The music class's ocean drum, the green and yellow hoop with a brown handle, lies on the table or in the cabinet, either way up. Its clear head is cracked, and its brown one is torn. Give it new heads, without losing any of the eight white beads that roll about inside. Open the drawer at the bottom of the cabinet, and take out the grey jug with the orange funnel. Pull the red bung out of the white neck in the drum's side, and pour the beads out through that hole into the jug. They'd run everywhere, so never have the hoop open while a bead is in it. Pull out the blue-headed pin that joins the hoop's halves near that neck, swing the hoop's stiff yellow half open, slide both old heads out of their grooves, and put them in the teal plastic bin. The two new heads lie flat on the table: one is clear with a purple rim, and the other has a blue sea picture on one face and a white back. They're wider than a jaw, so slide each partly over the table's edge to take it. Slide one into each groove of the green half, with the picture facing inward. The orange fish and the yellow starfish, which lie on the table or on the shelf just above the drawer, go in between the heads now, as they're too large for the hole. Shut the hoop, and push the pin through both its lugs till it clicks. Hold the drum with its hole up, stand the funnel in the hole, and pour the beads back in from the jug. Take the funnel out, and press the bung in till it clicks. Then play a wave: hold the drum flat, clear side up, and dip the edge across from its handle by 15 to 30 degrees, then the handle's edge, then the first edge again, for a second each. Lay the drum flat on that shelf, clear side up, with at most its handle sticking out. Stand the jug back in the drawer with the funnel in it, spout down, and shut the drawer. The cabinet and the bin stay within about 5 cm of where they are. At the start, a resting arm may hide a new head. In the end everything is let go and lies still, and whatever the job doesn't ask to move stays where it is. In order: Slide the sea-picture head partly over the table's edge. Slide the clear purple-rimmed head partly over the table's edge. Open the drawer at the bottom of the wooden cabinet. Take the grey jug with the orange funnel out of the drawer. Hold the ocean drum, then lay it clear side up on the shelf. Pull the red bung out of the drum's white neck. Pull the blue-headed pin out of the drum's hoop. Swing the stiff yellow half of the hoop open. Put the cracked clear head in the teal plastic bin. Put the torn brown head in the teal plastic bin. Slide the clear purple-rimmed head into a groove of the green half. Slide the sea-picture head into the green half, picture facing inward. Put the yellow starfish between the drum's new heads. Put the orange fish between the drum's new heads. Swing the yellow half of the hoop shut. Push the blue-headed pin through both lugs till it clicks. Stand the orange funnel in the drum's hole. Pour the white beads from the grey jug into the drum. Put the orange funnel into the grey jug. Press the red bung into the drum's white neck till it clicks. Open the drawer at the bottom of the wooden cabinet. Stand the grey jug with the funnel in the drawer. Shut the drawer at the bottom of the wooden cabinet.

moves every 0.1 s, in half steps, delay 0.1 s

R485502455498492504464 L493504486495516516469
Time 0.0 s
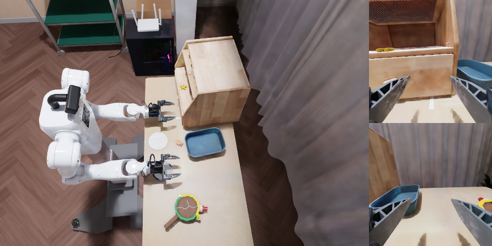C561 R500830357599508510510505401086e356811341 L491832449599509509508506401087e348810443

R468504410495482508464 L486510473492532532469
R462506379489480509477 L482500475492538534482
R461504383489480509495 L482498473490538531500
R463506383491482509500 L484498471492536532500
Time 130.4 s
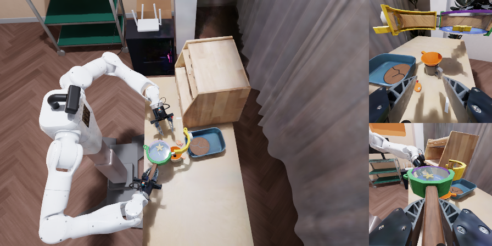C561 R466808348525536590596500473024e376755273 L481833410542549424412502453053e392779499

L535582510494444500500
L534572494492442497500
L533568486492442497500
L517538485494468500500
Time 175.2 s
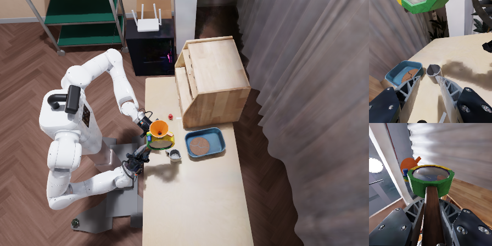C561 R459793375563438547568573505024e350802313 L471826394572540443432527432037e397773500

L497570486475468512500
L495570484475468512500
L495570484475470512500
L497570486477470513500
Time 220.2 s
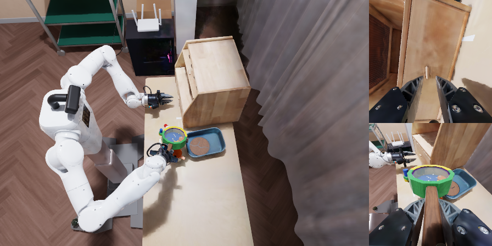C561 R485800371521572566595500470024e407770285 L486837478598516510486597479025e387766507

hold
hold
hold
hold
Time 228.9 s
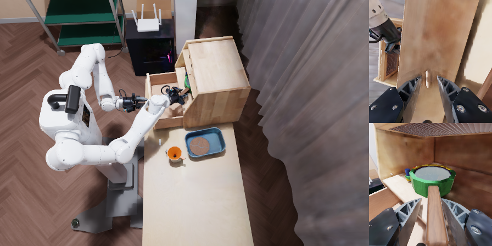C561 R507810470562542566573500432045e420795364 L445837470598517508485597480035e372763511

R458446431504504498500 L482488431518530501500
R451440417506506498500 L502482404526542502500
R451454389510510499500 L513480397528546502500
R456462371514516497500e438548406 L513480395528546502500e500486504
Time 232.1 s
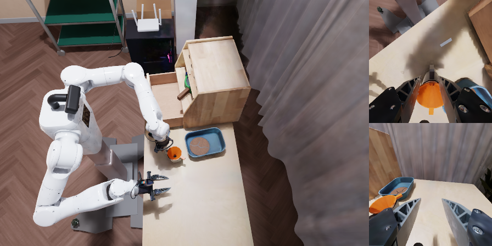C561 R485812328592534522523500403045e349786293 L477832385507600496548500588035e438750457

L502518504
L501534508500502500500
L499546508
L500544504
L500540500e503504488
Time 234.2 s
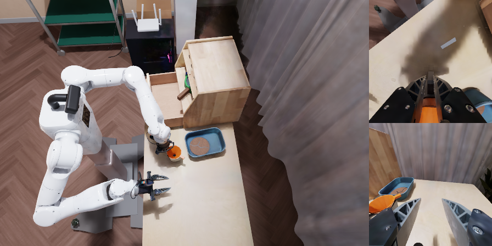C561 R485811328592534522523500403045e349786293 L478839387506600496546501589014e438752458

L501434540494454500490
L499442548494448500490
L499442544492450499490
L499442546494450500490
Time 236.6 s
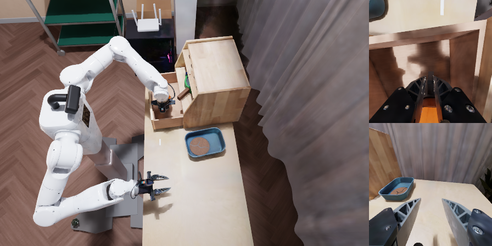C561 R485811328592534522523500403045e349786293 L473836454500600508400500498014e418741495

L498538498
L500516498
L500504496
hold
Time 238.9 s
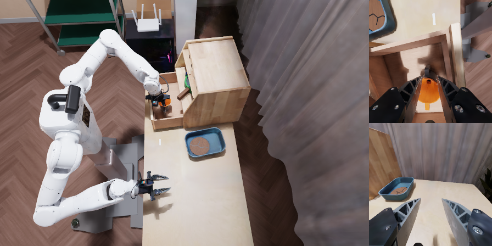C561 R485811328592534522523500403045e349786293 L464819456514599492402515511029e395738507

L420460523468528468500
L422488523470528466500
L428514525472526464500
L434558524478520469500
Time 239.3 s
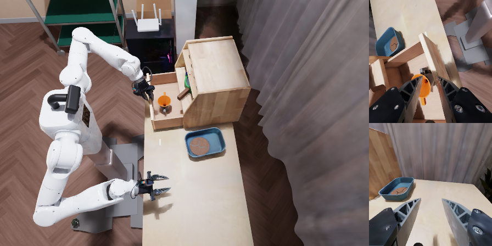C561 R485811328592534522523500403045e349786293 L449815461535587466414545525029e359742513

L448586525482514467500
L463562514489506485500e461484487
L478526507e494484498
hold
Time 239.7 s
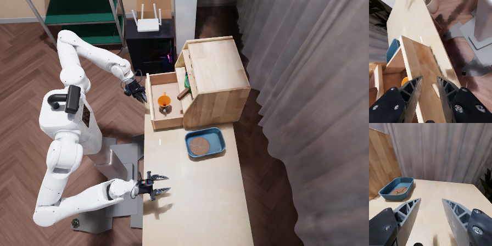C561 R485811328592534522523500403045e349786293 L443826464544579457423558526029e343743510

hold
hold
hold
L514502501500500500471
L526504504500500500471
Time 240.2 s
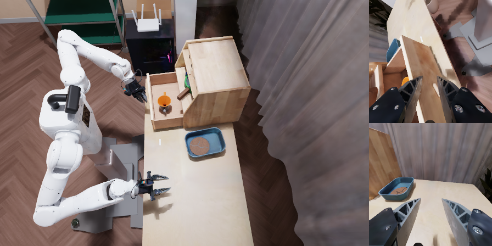C561 R485811328592534522523500403045e349786293 L443826464544579457423558526016e345742510

L533506510500498498484
L533506510
L545506511500494496500
L561504512503488492500
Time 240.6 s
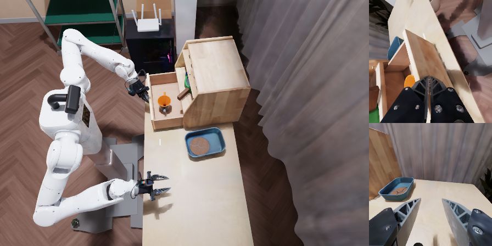C561 R485811328592534522523500403045e349786293 L451827465546578457423559525000e352743512

L573500517505484488500
L573500517505484488500
L575500517505482488500
L577500517505482488500
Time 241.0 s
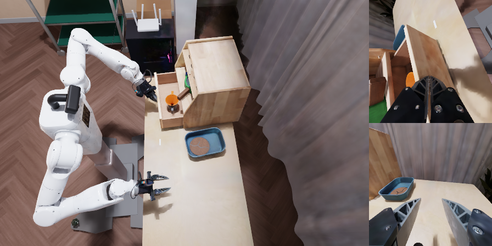C561 R485811328592534522523500403045e349786293 L464827466556575464426564519000e361743514

L577500517507484488500
L575500517507484488500
L575500515507482488500
L575500515509482491500
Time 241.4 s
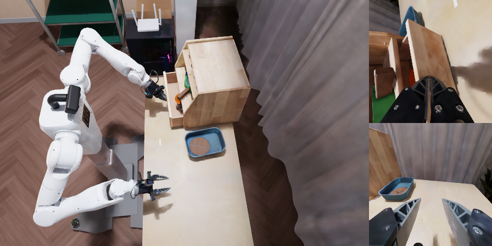C561 R485811328592534522523500403045e349786293 L481827469567571476430570511000e375744514

L575500515509484491500
L575500517509484489500e555520487
L555498514506488492500e537520490
L535496510504492496500
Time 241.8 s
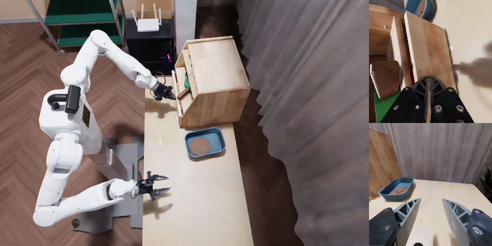C561 R485811328592534522523500403045e349786293 L494827471572568487433573508000e386745512

L528496508502496496500
L526498508502496496500
L516496507
L506496504
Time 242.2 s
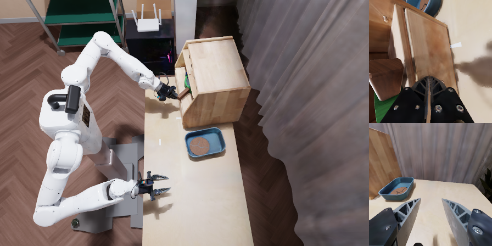C561 R485811328592534522523500403045e349786293 L498827471574567490434574508000e389746511

L504498504
L504498504
L504498504
L504498504
L502498504
L502498504
L502498504
L466486498500500500536
L432474494500500500536
L411474478500502502526
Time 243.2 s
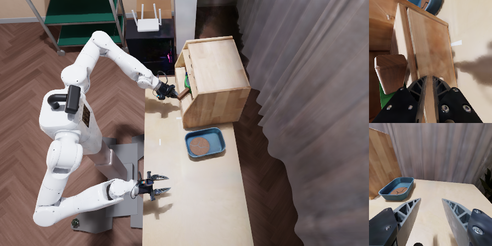C561 R485811328592534522523500403045e349786293 L493824473575566491435575507029e384746512

L407476474500502502507
L443488478
L479500485
L494504494
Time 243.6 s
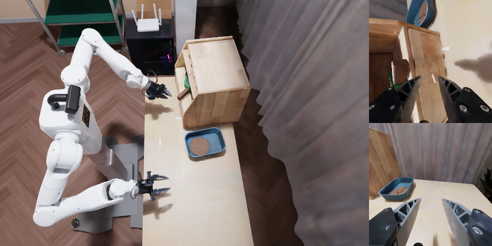C561 R485811328592534522523500403045e349786293 L482820470575566491435575508035e374744514

L494504496
L494504496
L496502496
L496502496
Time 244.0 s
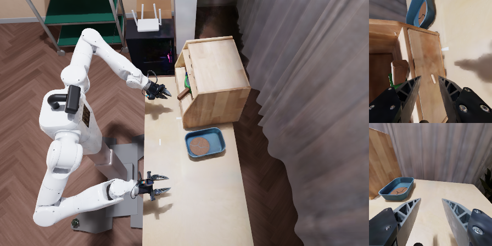C561 R485811328592534522523500403045e349786293 L482820470574566491434575508035e374744514

hold
hold
hold
hold
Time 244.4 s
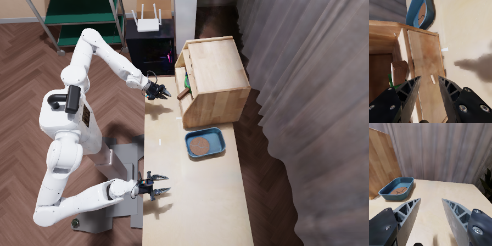C561 R485811328592534522523500403045e349786293 L481820469574566491434575508035e374744514

hold
hold
hold
hold
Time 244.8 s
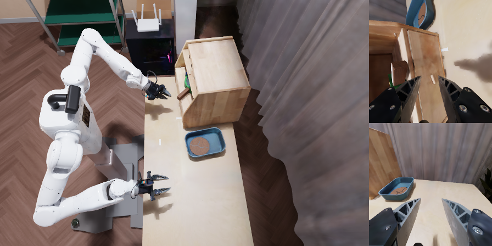C561 R485811328592534522523500403045e349786293 L481820469574566491434575508035e373744514

hold
hold
hold
hold
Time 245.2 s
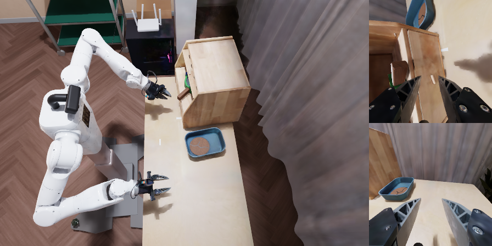C561 R485811328592534522523500403045e349786293 L481820469574566491434575508035e373744514

hold
hold
hold
hold
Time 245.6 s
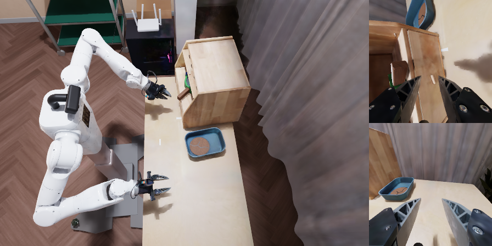C561 R485811328592534522523500403045e349786293 L481820469574566491434575508035e373744514

done
